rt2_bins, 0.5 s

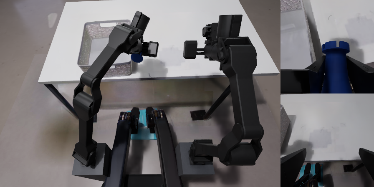R 352 -247 275, 78 2 -62, 1 -100 -2, 86. L 442 9 178, 57 -14 -81, -22 -98 2, 26. Camera -130 -9 748, 51 2 -86, 0 -100 -2

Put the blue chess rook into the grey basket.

0 128 128 128 128 128 128 0 185 213 110 130 130 140 255
